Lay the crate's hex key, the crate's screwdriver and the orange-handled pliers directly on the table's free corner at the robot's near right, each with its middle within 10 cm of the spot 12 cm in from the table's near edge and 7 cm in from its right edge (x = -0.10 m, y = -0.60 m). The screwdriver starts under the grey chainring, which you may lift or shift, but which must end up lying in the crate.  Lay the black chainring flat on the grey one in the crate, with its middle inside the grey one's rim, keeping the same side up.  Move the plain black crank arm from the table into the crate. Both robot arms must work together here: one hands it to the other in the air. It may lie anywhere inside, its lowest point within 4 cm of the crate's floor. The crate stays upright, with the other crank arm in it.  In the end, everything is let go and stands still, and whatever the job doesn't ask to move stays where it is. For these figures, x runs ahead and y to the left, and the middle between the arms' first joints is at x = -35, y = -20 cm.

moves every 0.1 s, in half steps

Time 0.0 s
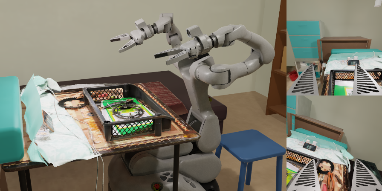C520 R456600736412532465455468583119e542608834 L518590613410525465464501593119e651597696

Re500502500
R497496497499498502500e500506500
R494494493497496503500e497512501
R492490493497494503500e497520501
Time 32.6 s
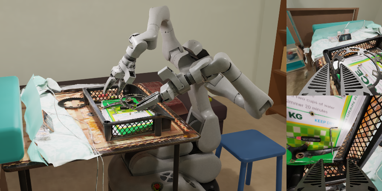C520 R455656681456586527420475446072e512556730 L493640596415553503504500600030e634629598

R507544464503494497500e479532465
R503514492
hold
hold
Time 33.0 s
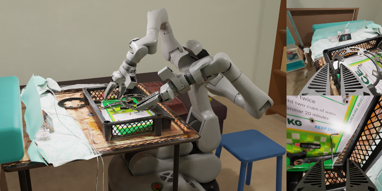C520 R456660678456586527420476445072e509560726 L493640596415553503504500600030e634629598

hold
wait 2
R498512499500500500460
R498524499500502500460
R504532501501502498466
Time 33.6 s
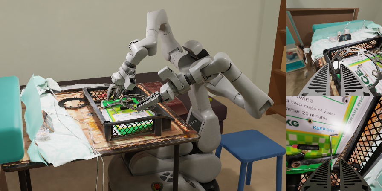C520 R455662678455585527420476445026e508561725 L493640596415553503504500600030e634629598

R504528501501502498492
R504528501
R504532501
R503534503
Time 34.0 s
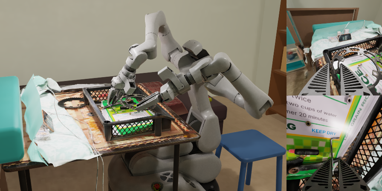C520 R454668677456585527420476445019e506564723 L493640596415553503504500600030e634629598

R503530503
R505522504
R505518504
R505514504
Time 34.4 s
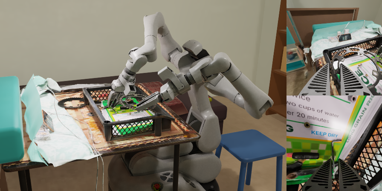C520 R454671678456585527420476445019e504565722 L493640596415553503504500600030e634629598

R504512501
R504510501
R504508501
R504504501
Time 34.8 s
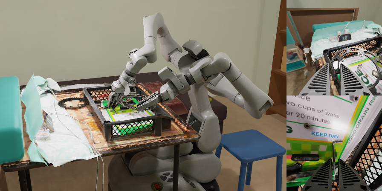C520 R455673678456585527420476445019e504566722 L493640596415553503504500600030e634629598

R504502501
R503502503500502500481
R503502503500502500481
hold
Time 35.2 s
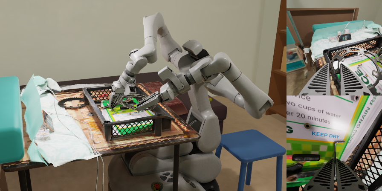C520 R455673678456585528419476446004e504566722 L493640596415553503504500600030e634629598

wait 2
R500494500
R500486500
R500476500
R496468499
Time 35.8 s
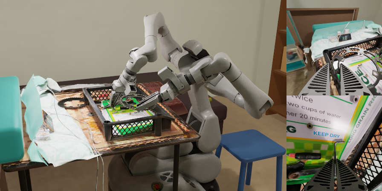C520 R456671678457586528419477446004e505565722 L493640596415553503504500600030e634629598

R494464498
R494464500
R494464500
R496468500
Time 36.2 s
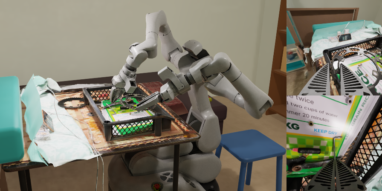C520 R456665678457586528419477446000e507562724 L493640596415553503504500600030e634629598

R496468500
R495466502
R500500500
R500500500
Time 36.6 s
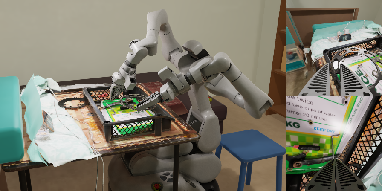C520 R456662677456586527419476446000e509561725 L493640596415553503504500600030e634629598

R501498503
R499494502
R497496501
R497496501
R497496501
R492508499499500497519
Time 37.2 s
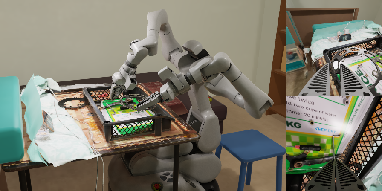C520 R456662678457586528419476446002e509561725 L493640596415553503504500600030e634629598

R487520500497500497519
R485528501495500496515
R489524502
R495526502
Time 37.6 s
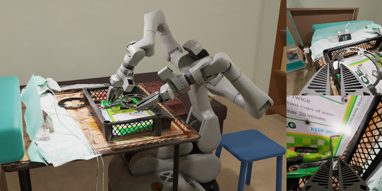C520 R453666677458587525419476446017e505562726 L493640596415553503504500600030e634629598

R499530502
R500534504
R503524503
R504516501
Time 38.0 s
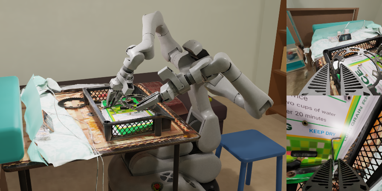C520 R453670677458587525419476446017e503565725 L493640596415553503504500600030e634629598

R502514501
R502514501
R502512501
R502510501
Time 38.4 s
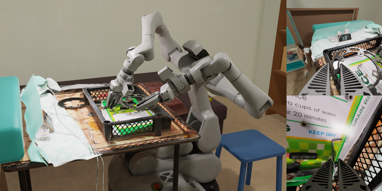C520 R453672677458587525419477446017e502566724 L493640596415553503504500600030e634629598

R502508501
R504506501
R504504501
R501502503500500500482
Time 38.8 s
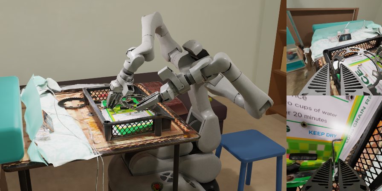C520 R453673677458587525419477446011e502566724 L493640596415553503504500600030e634629598

R501502503500500500482
hold
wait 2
R500494500
R500486500
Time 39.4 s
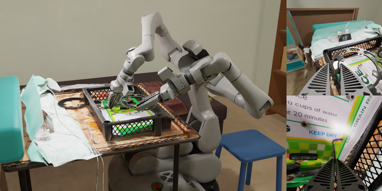C520 R454673678458587526419477446004e502566724 L493640596415553503504500600030e634629598

R500476500
R497468497
R494464498
R492464499
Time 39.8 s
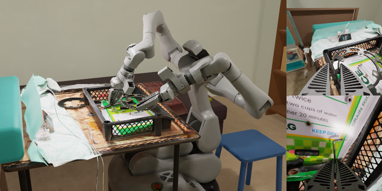C520 R454668678459587526419477446004e504563725 L493640596415553503504500600030e634629598

R492464499
R494468498
R494468498
R494466500
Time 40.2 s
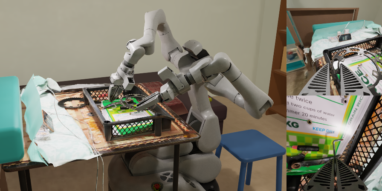C520 R454662678459587526419477446004e506561727 L493640596415553503504500600030e634629598

R494464500
R494462500
R494464498
R494464498
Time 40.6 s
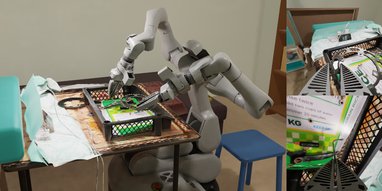C520 R454656678459588526419477446004e509559728 L493640596415553503504500600030e634629598

R494472500
R494482500
R494490500
R494494500
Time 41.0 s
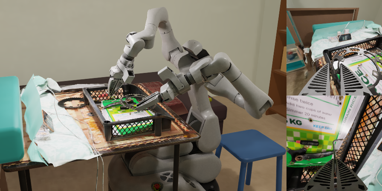C520 R454654677459587525419477446004e510558729 L493640596415553503504500600030e634629598

R494496500
R496496500
R496496500
R497496501
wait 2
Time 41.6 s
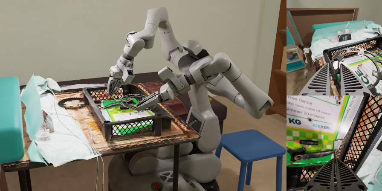C520 R454653677458587525419477446004e510558729 L493640596415553503504500600030e634629598

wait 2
R497496509e500496504
R487488536501506503496e506486517
R478478571502512507496e517474534
R474468605502518511496e529462553
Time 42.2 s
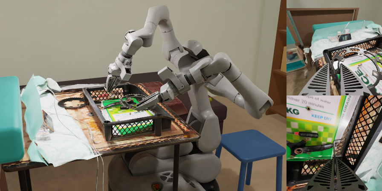C520 R450651688457586529417475451004e512554734 L493640596415553503504500600030e634629598

R476460640501522513496e540454572
R486458665501526513496e550452589
R502462686500530511496e563454602
R523472698499532508496e573460610
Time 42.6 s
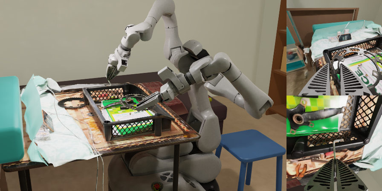C520 R449644723458582539411470467004e522546752 L493640596415553503504500600030e634629598

R548488699495532507496e580470619
R571508690494530504496e584482620
R589526675493528502496e584496620
R603544655491526497496e581510615
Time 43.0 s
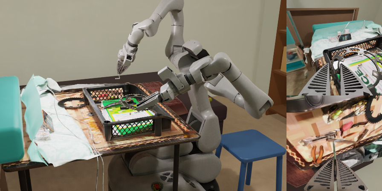C520 R464648761466583544406468488004e537543775 L493640596415553503504500600030e634629598

R610558630489522494496e576520607
R609566604491518495496e567528597
R599564579491512495496e553530581
R582558560493508495496e543532567
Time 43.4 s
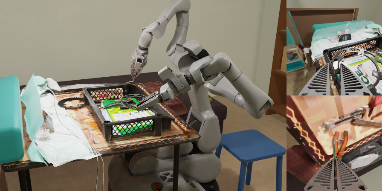C520 R485662781476587542404473501004e549547792 L493640596415553503504500600030e634629598

R563544538495506496496e531524548
R537526522e516514525
R514510509e507506511
R505502504
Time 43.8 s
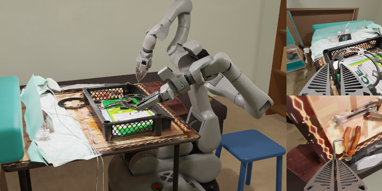C520 R491666785478588541403474503004e553550798 L493640596415553503504500600030e634629598

hold
hold
hold
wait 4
R498512499
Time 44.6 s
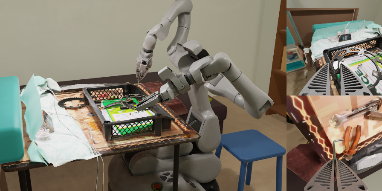C520 R492667785478588542404474504004e553550798 L493640596415553503504500600030e634629598

R498524499
R500530500
R502530501
R502530501
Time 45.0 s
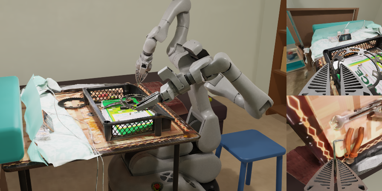C520 R491672785477588541404473504004e550548794 L493640596415553503504500600030e634629598

R502522501
R502514501
R502514501
R502516501
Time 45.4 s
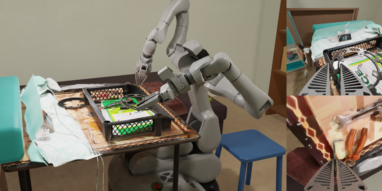C520 R491675785477588542404474504004e548547792 L493640596415553503504500600030e634629598

R502516501
R503510499499500497515e483502505
R504504500499500497515e488504508
R502502501500500500513
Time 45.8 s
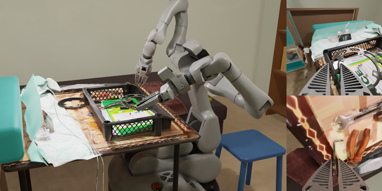C520 R491676785478588541403474504016e546547792 L493640596415553503504500600030e634629598

hold
hold
hold
hold
R498488499
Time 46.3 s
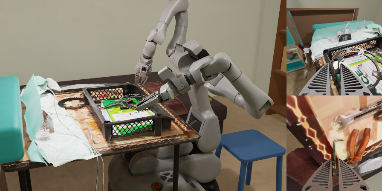C520 R491676785478588542403474504017e547547793 L493640596415553503504500600030e634629598

R500476500
R498468499
R497472497
R497472497500500500540
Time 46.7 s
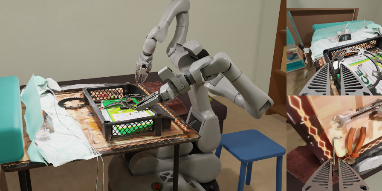C520 R492671785479588542403475503026e549549796 L493640596415553503504500600030e634629598

R496470499500500500540
R496478499499500502534
R498490499499500502516e522500499
R498496499499500502508e517496494
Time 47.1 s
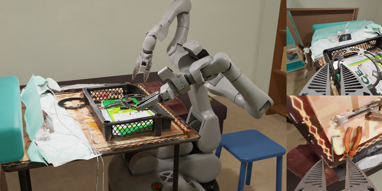C520 R491668785478588542403475503068e551550797 L493640596415553503504500600030e634629598

hold
hold
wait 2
R489498483497494501500e499502502
R461486432492472504500e502504507
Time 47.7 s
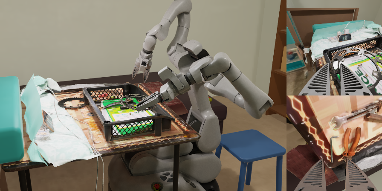C520 R489667782476589540403474499068e552550798 L493640596415553503504500600030e634629598

R434466367488444508500e508508514
R433444322490422511500e512512519
R455424311497410514500e514516524
R481412325507410515500e516518525
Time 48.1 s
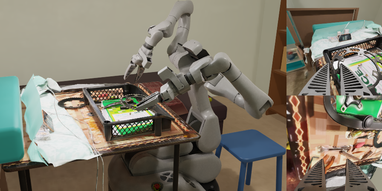C520 R478655749452586517420466450068e554552801 L493640596415553503504500600030e634629598

R505412359515420516500e515516523
R514424403517438517500e512514519
R512450445512460513500e509512516
R506478477506484507500e504506506
